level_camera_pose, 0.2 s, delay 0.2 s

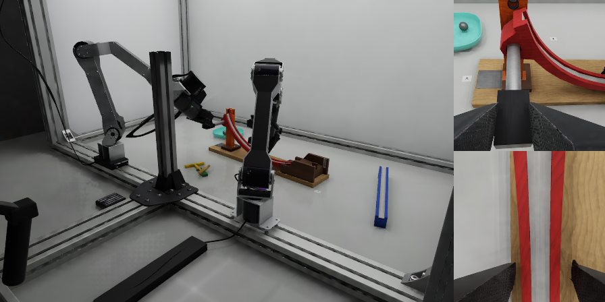R 128 458 1148, -11 99 12, 70 -1 71, 46. L -68 357 1207, 53 65 54, 71 0 -70, 26. Camera 500, 0 36 93, 100 0 0
R532615537489599512570499571046 L483589552553565554571500430026

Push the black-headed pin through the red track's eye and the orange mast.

R531615538487598513569499572048 L485589554553566554572499431000
